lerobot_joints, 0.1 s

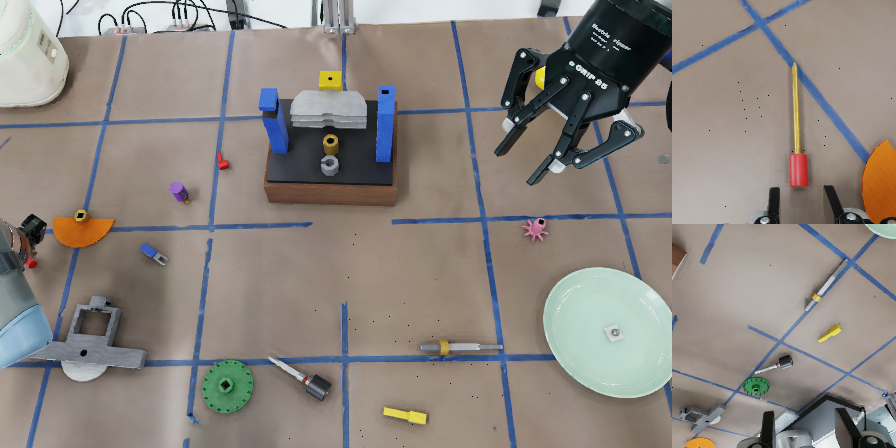R joints 82 -84 81 -63 -69 40, 455 -202 351, -35 42 -84, -80 -60 2, 43. L joints -63 -105 -136 -5 103 -27, 477 532 57, 24 38 -89, 85 -53 0, 32. Camera 177 -28 802, 42 4 -91, -1 -100 -5
{"right_j1.pos": 82.1, "right_j2.pos": -83.7, "right_j3.pos": 81.5, "right_j4.pos": -63.1, "right_j5.pos": -68.5, "right_j6.pos": 40.2, "right_grip.pos": 48, "left_j1.pos": -62.9, "left_j2.pos": -105.2, "left_j3.pos": -135.7, "left_j4.pos": -4.5, "left_j5.pos": 103.1, "left_j6.pos": -27.5, "left_grip.pos": 36}

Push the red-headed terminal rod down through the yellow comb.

{"right_j1.pos": 82.1, "right_j2.pos": -83.7, "right_j3.pos": 81.5, "right_j4.pos": -63.1, "right_j5.pos": -68.5, "right_j6.pos": 40.2, "right_grip.pos": 48, "left_j1.pos": -62.3, "left_j2.pos": -108.0, "left_j3.pos": -135.4, "left_j4.pos": -1.8, "left_j5.pos": 102.7, "left_j6.pos": -26.5, "left_grip.pos": 35}
